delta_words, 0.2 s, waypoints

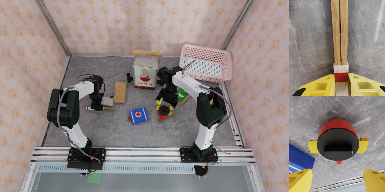R 127 831 423, -10 97 -22, 89 -1 -46, 61. L -273 919 452, 0 100 -3, 2 -3 -100, 14. Camera 939, 1 86 50, 100 -1 0

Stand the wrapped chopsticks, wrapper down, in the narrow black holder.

R right 0 tipaway 0 open 1 L right 20 up 49 away 18 tipaway 5 cw 1 tipright 9 close 5
